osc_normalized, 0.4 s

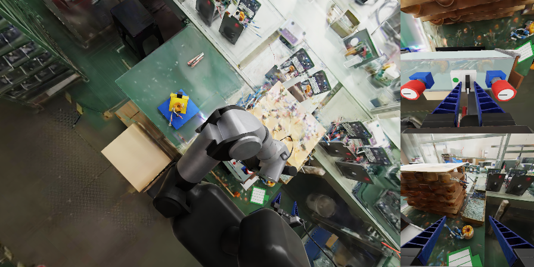R 339 -322 223, 93 25 -27, 26 -97 -2, 103. L 279 40 259, 0 0 -100, -8 -100 0, 31. Camera 75 312 1058, 18 -4 -98, 71 -68 16

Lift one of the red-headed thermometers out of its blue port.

[0.000, 0.000, 0.000, 0.000, 0.000, 0.000, -1.00, 0.003, 0.009, 0.173, 0.000, 0.003, 0.003, 0.38]
